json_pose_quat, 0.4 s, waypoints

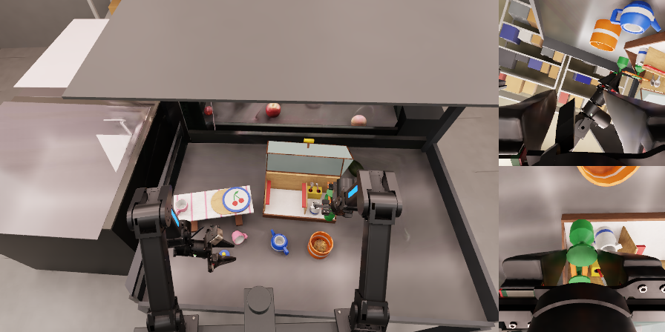R 426 -299 145, 33 -1 -94, 13 99 3, 42. L 248 105 221, 0 -93 -37, 94 13 -31, 51. Camera -84 30 1219, 57 0 -82, -3 -100 -2
{"right": {"position": [0.426, -0.299, 0.145], "rotation": [0.166, 0.069, 0.984, 0.006], "gripper": 0.042}, "left": {"position": [0.248, 0.105, 0.221], "rotation": [0.323, 0.474, 0.679, -0.458], "gripper": 0.051}}

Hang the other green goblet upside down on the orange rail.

{"right": {"position": [0.429, -0.302, 0.143], "rotation": [0.172, 0.071, 0.982, -0.011], "gripper": 0.029}, "left": {"rotation": [0.323, 0.474, 0.678, -0.459]}}
